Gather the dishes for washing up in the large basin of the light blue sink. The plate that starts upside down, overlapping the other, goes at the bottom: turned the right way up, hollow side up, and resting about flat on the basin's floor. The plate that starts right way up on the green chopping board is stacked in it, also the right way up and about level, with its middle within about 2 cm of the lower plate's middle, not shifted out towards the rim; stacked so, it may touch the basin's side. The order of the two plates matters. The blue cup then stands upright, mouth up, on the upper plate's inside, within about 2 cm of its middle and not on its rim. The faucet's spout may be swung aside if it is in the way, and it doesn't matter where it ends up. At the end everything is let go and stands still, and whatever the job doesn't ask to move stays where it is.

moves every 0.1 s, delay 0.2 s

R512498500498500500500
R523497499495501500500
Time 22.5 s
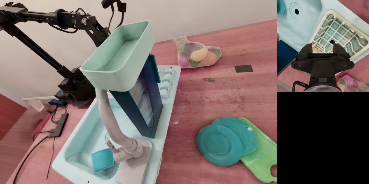C545 R465559326512595471480531593053

R532497500494501500500
R535499500494501501500
R536499500494501501500
R537500497493502500500
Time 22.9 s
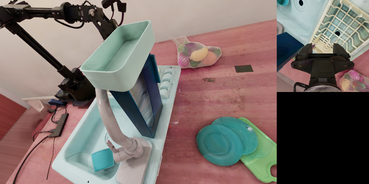C545 R475556325515593465484537592053

R537501496492502500500
R536502496492502500500
R534505490493503500500
R532507484493505500500
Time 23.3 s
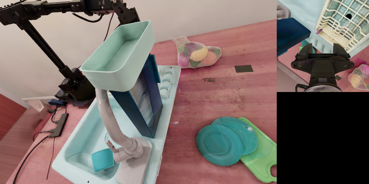C545 R491553322516588454489548587053

R531507481492506500500
R519507487495503501500
R516514485495503501500
R520516479493505501500
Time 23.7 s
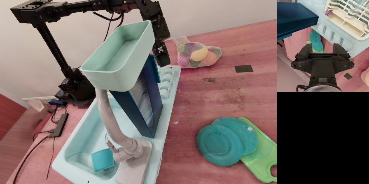C545 R502553318515583446493555583053

R523519475493506502500
R519528475493506503500
R515532475493506503500
R513534476494506504500
